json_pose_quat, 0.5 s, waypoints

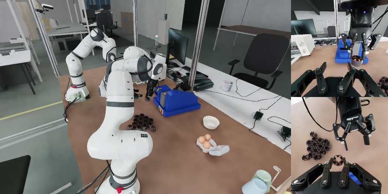R 441 -25 151, -28 10 -96, 36 93 -1, 44. L 419 64 143, 95 -14 -28, -14 -99 1, 81. Camera -126 -927 853, 43 71 -55, 86 -52 0
{"right": {"position": [0.441, -0.025, 0.151], "rotation": [0.148, -0.182, -0.972, -0.023], "gripper": 0.044}, "left": {"position": [0.419, 0.064, 0.143], "rotation": [0.045, 0.799, -0.055, 0.597], "gripper": 0.081}}

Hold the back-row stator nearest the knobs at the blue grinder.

{"right": {"position": [0.446, -0.019, 0.150], "rotation": [0.137, -0.392, -0.908, -0.056], "gripper": 0.003}, "left": {"position": [0.445, 0.163, 0.141], "rotation": [0.007, 0.804, -0.011, 0.594], "gripper": 0.076}}
